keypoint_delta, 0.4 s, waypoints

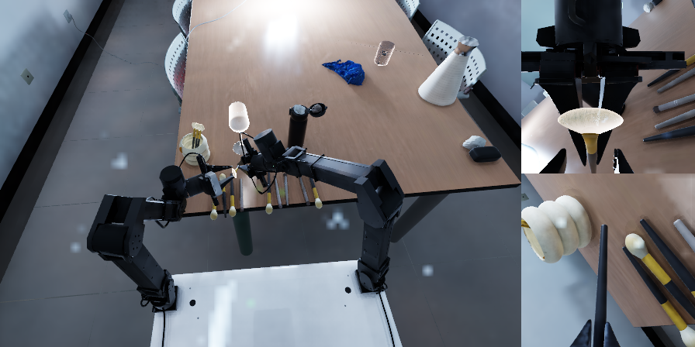R -80 740 548, -66 65 38, 37 72 -58, 7. L -112 721 508, 89 4 45, 28 74 -61, 30. Camera 881, -1 82 57, 100 2 0

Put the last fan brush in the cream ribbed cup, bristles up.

R500499500503506496498496504 L518503512501505495501496499
